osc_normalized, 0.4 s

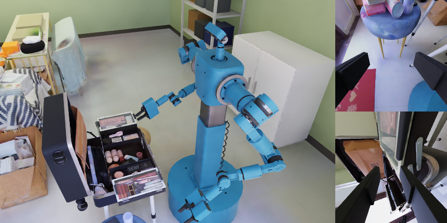R 410 -330 186, 91 29 -30, -30 -6 -95, 32. L 331 409 14, 74 -1 -67, -2 -100 0, 72. Base. Camera 663 1197 1284, -24 -79 -56, -95 30 0

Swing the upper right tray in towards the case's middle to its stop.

[-0.096, -0.227, 0.188, -0.005, -0.018, 0.008, -0.68, 0.000, 0.000, 0.000, 0.000, 0.000, 0.000, -1.00, 0.000, 0.000, 0.000]
